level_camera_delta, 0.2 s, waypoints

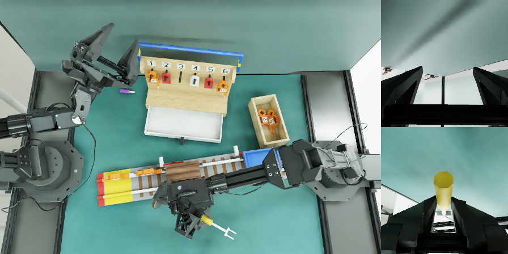R 61 966 37, 44 86 -25, 48 1 88, 16. L -141 567 411, 51 -39 76, -62 -79 1, 66. Camera 1035, 1 94 33, 100 -1 0

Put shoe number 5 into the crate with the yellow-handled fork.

R495514489499502497484 L500500500500500500501
